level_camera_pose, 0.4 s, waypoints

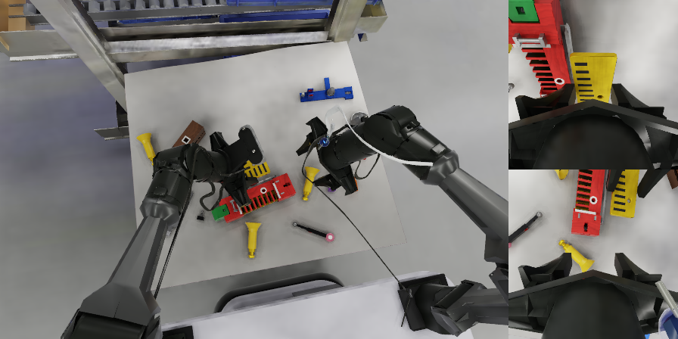R 125 660 195, -38 92 0, -47 -19 86, 62. L -11 686 192, 46 86 20, -39 0 92, 43. Camera 750, 1 96 27, 100 -1 0
R531665299462592500453481586062 L497671298546586520461500592043

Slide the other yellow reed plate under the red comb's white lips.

R526664293460591491457490590062 L497671298546586520461500592000
